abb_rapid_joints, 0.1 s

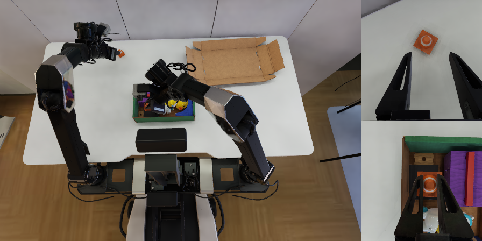R joints 51 125 -100 34 25 -34, 251 88 106, -1 62 -78, 100 3 1, 17. L joints -4 130 -97 18 -13 14, 529 257 68, 60 -26 -76, -39 -92 0, 44. Camera -48 -36 820, 31 0 -95, -1 -100 0
T_ROB_R: MoveAbsJ [51.0,124.6,-100.2,33.8,25.2,-34.1], vmax, fine, tool0;
T_ROB_R: g_MoveTo 16.9;
T_ROB_L: MoveAbsJ [-3.9,129.6,-96.6,17.7,-13.1,14.2], vmax, fine, tool0;
T_ROB_L: g_MoveTo 43.8;

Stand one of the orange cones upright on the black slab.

T_ROB_R: MoveAbsJ [51.5,124.8,-96.6,30.3,24.8,-33.2], vmax, fine, tool0;
T_ROB_R: g_MoveTo 0.0;
T_ROB_L: g_MoveTo 44.8;
